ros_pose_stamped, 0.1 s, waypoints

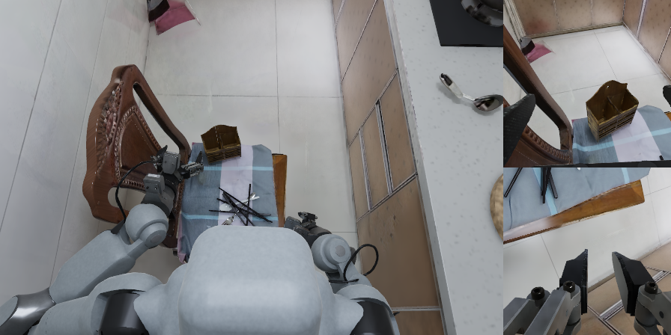R 314 -149 222, 54 13 -83, 83 -27 49, 24. L 452 213 417, 88 -11 -46, -13 -99 0, 100. Camera 4 -3 1379, 38 1 -92, 5 -100 1
right_pose: {position: {x: 0.3141, y: -0.1492, z: 0.2215}, orientation: {x: 0.752, y: 0.593, z: 0.262, w: 0.121}}
right_gripper: {position: 0.0239}
left_pose: {position: {x: 0.4520, y: 0.2134, z: 0.4169}, orientation: {x: 0.853, y: -0.055, z: 0.518, w: 0.031}}
left_gripper: {position: 0.1004}

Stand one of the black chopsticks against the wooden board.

right_pose: {position: {x: 0.3198, y: -0.0915, z: 0.1952}, orientation: {x: 0.648, y: 0.724, z: 0.197, w: 0.130}}
left_pose: {position: {x: 0.4514, y: 0.2130, z: 0.4165}, orientation: {x: 0.853, y: -0.059, z: 0.518, w: 0.030}}
